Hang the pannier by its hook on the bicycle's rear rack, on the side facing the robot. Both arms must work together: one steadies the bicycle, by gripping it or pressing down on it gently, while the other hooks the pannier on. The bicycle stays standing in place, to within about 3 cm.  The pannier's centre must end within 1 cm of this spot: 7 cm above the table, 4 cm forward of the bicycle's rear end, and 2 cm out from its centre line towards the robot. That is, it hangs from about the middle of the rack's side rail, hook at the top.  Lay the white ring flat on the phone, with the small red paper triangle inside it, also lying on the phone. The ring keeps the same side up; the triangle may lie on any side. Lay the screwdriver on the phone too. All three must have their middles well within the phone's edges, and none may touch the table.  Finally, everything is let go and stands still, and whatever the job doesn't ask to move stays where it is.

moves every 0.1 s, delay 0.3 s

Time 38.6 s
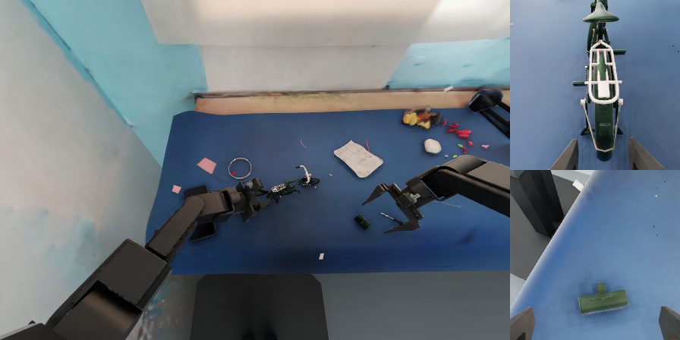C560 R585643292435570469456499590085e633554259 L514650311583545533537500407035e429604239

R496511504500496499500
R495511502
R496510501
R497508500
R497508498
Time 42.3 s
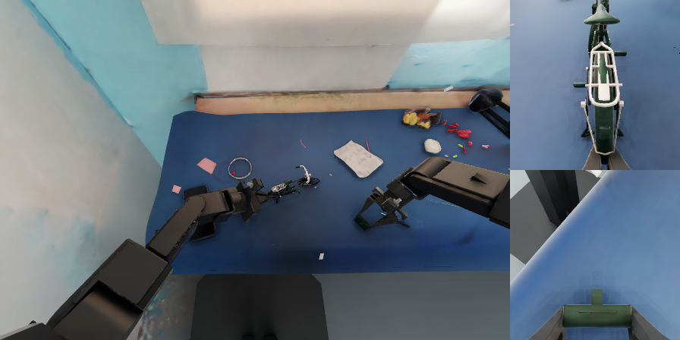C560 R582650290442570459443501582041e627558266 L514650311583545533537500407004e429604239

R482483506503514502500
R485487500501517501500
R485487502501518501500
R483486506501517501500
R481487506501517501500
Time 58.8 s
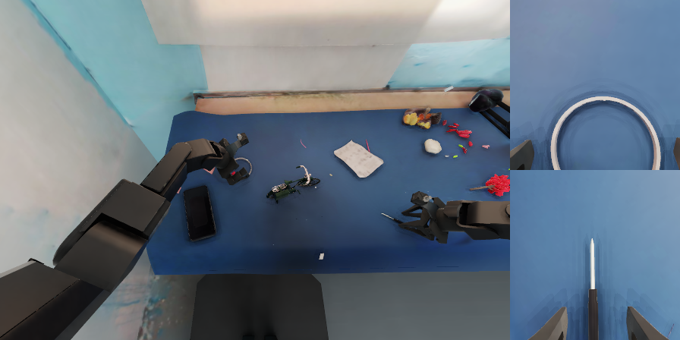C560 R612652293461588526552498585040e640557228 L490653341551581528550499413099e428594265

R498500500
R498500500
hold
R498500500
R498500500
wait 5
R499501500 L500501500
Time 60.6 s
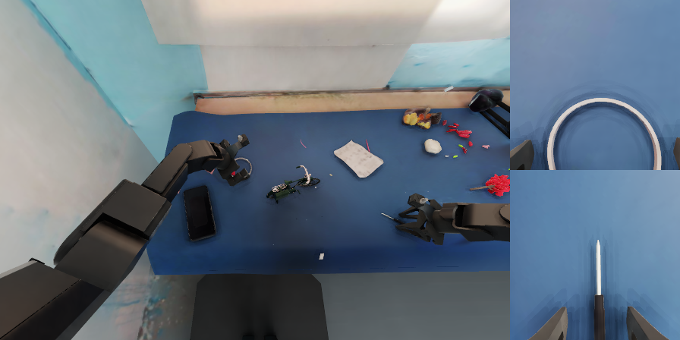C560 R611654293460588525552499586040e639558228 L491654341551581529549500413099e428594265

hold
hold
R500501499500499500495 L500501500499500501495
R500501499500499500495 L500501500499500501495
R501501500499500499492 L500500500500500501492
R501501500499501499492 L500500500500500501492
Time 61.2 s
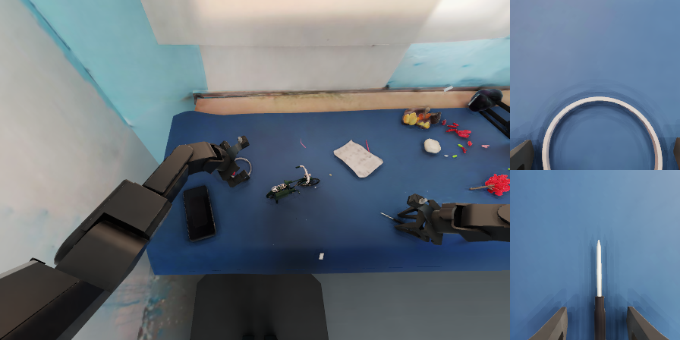C560 R610655293459587526551499586040e639559228 L491655341551581528549500413098e428594265

R501501500500501500492 L500500499500500500492
R501500499500501500492 L501500499500500500492
R501500498500501500492 L500500499499500500492
R501500499500501500492 L501499499499500500492
R501499499500500500492 L501500499500500500492
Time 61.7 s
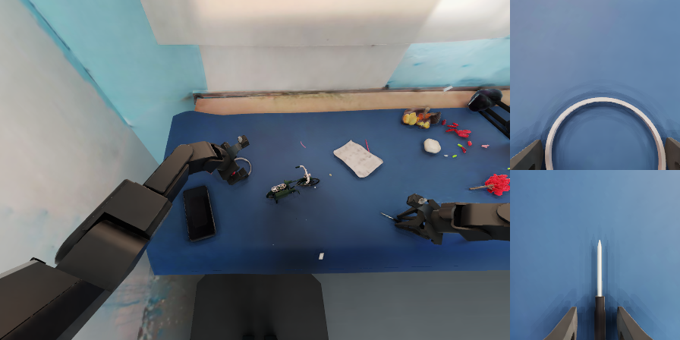C560 R610655293459588525550499586026e639559229 L490655341550581529550500413084e428594265

R501499499500500500493 L501500499500500500495
R501499499500501500494 L500499500500500500495
R501499499500501500495 L501499499500500500506
R501499498500500500495
R501499499500500500495
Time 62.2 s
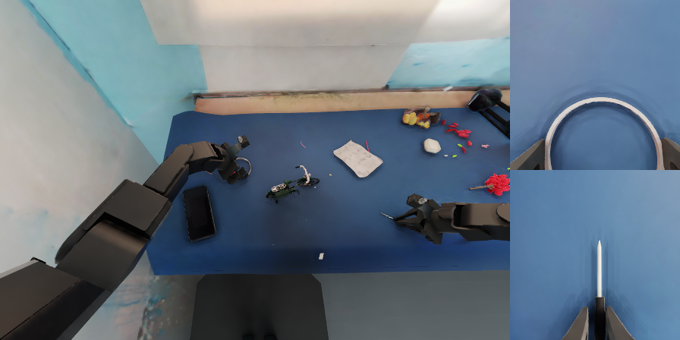C560 R610655293459588525551499586010e639559229 L490655341550582529550500413080e429594265

R501499498
R501499498
R501499498499500500506
R501491498 L500492499
R501482499 L500483499
R496470498 L500469499
R492461497 L498458501
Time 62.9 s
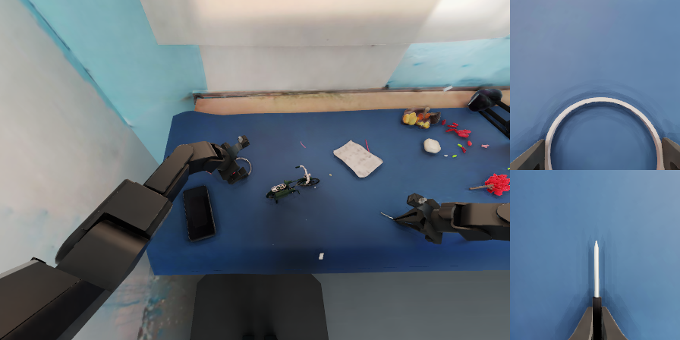C560 R610655293459588526551499586006e639558228 L490655341549582529550500413080e429594265

R479464497502494499500 L491462499503500498500
R467473496502491500500 L483473494503500499500
R460479493501491503500 L475486488
R460484493501492502500 L470493483
R459488492501493501500 L470494481
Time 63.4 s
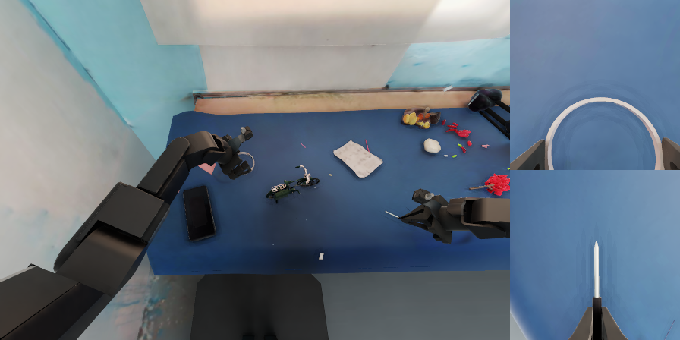C560 R607645291461589523550500586006e642553226 L493643339551582527548499412080e427596261

R454488491501493503500 L466497478
R464491492500495504500 L474497486
R465493491500495503500 L475496485
R464495491500495501500 L473494482
R452493490500494503500 L464497476
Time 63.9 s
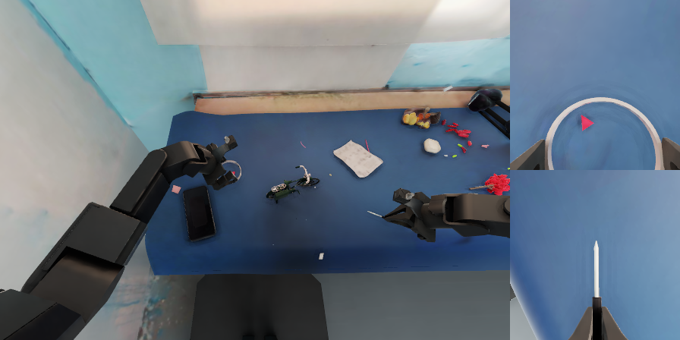C560 R591640291459589521542498591006e641555225 L482643329550582527549499413080e418596251

R463493493501495503500 L472499483
R466492495501495503500 L478496487
R466493495501495501500 L479493486
R454492495501494503500 L470495481
R464491495501495503500 L476498486
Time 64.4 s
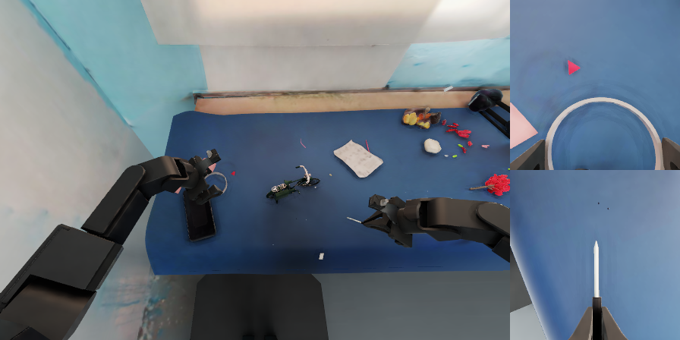C560 R577641287458589517537500593006e638561226 L472644320550583527549499413080e410595241

R468491498502496502500 L482496491
R467493498502496501500 L485494493
R455492497502494503500 L479496489
R464492496501495503500 L483499491
R469491498502496502500 L488500495
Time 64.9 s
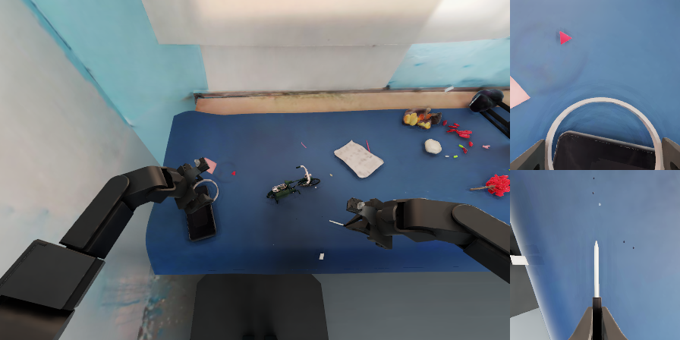C560 R564641285458589515533500594006e634568227 L465644314550582527549499413080e405593235

R468493499502496501500 L490500499
R458493498501495502500 L487504497
R466491498501496503500 L486504497
R470491499502496502500 L487506499
R470494500502495500500 L487509500
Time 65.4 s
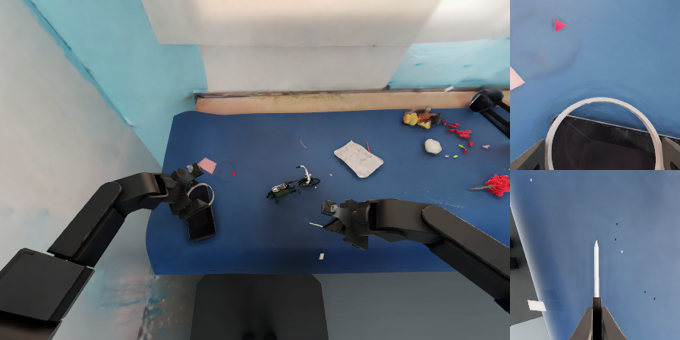C560 R549641284457589512528500596006e627577231 L462645310552581528548499412080e403591231

R457493500501495502500 L488512499
R467493499501496503500e480517505 L490508499
R473495500501497502500e481514504 L491507500
R473498501501497500500 L493507500
R462496502501496501500 L492509500
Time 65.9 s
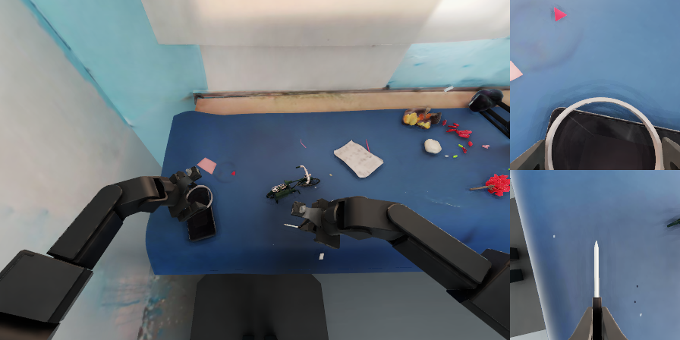C560 R532640284454588510522500598006e617587236 L461648310551581529549500413080e402591231

R472496501 L493506501
R476499502500498501500 L493503500
R476502503500498499500 L495500501
R464501505500497500500 L495500501
R472497502 L495500502
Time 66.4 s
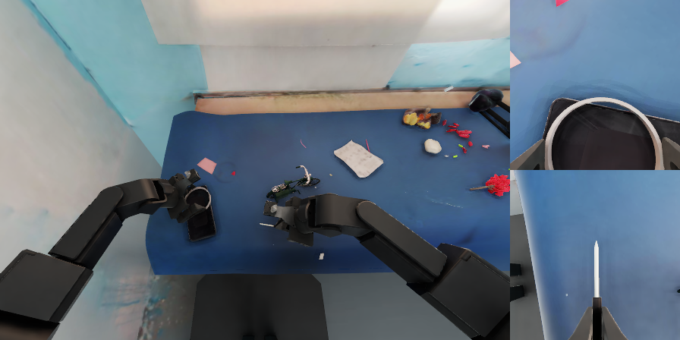C560 R517639285452587509516499599006e605594240 L459651310550581529549500413080e402591231

R478500503500498500500 L495500501
R482503503 L495500501
R476501504500498499500 L495500501
R479497501 L495500501
R488500503 L495500501
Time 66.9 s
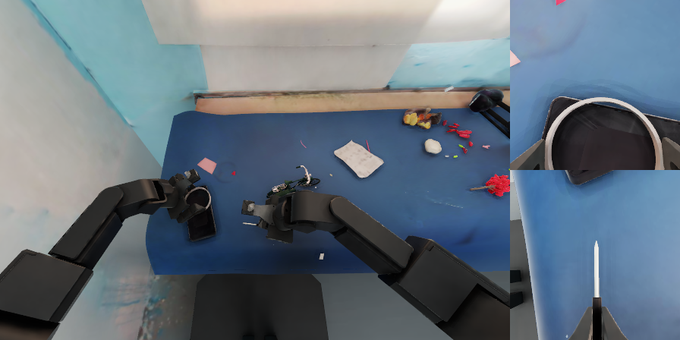C560 R505640286453588507513499599006e596598245 L459651310551581529549500413080e402591231

R492502503 L496500500
R489501502500499500500 L497499501
R489498501 L498499501
R493499501 L498499501
R497500501 L498499501
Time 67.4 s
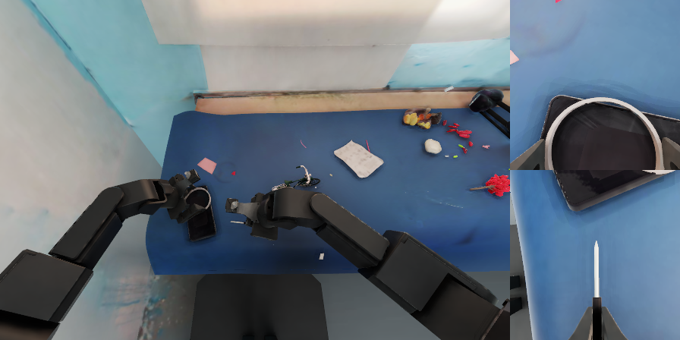C560 R496640287453588506511500599006e588601248 L459651310550582528550500413080e402591231

R495500501500499500500 L498498501
R495499502 L498498501
R493499502 L499498501
R495499501 L499498501
L499498501
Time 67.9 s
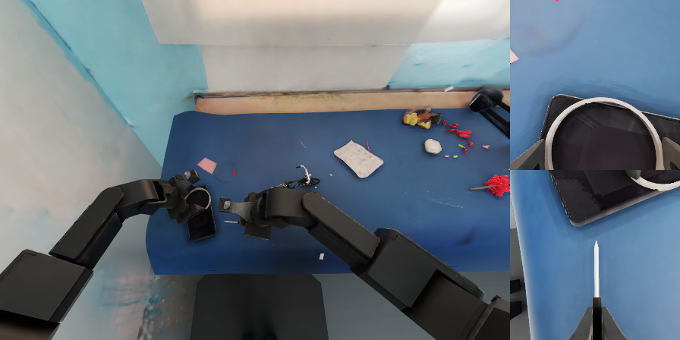C560 R493640288452588505510500599006e585601250 L459651310550582528550500413080e402591231

L499498501
L499498501
L499498501
L499498501
L499498501
L499498501
L499498501
L499498501
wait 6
L500499500500500500521
L500499500500500500521
L500499500500500500514
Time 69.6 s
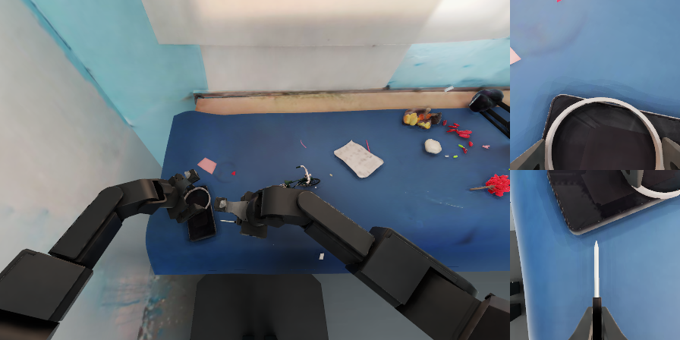C560 R491640288452588505510500600006e583602251 L458651310550582529550500413080e402591231

hold
hold
hold
hold
L500490500
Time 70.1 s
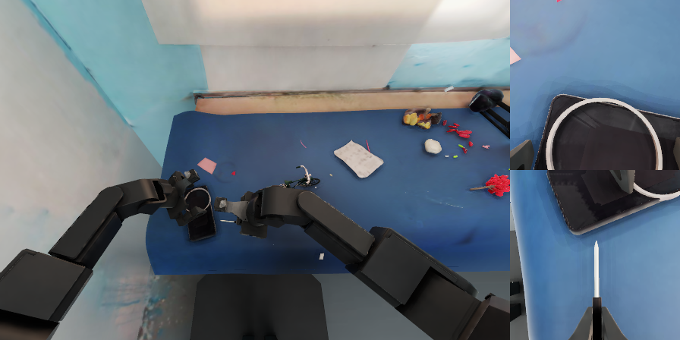C560 R491640288452588505510500600006e583602251 L458651310550582529550500413099e402591231

L500482500
L504476504501500500495
L508476506500500501495
L513482512498499506492
L518488519497498510492
L530492523495499511492
L541496521493500511492
